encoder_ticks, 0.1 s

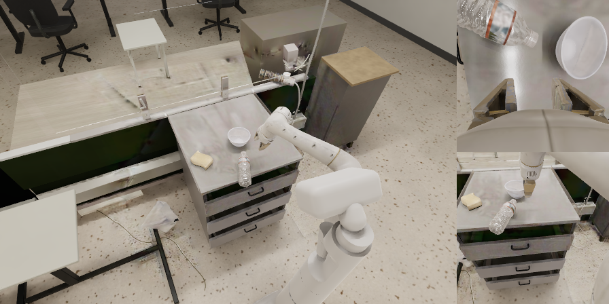R joints 19 18 20 59 -15 83 -58, 656 -12 112, 36 14 -92, 93 5 37, 50. Camera -174 435 1138, 62 -21 -76, -32 -95 0
2269,2249,2277,2717,1877,2991,1386,50

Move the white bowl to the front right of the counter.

2302,2282,2256,2670,1856,3017,1360,57
